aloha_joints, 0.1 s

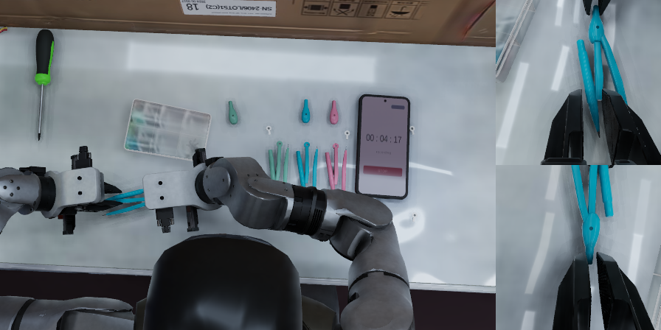R joints -52 -10 62 -11 6 62 39, 182 109 24, -3 58 -81, 98 17 8, 6. L joints -12 84 -44 8 -36 -24 -54, 176 195 25, 8 -70 -71, -99 -13 2, 13. Camera 74 -10 900, 18 1 -98, 4 -100 0
[-0.207, 1.461, -0.769, 0.147, -0.626, -0.425, -0.936, 0.15, -0.905, -0.178, 1.077, -0.184, 0.100, 1.089, 0.686, 0.08]

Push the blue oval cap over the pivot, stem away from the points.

[-0.205, 1.460, -0.769, 0.148, -0.627, -0.433, -0.934, 0.00, -0.905, -0.178, 1.077, -0.183, 0.099, 1.092, 0.685, 0.23]
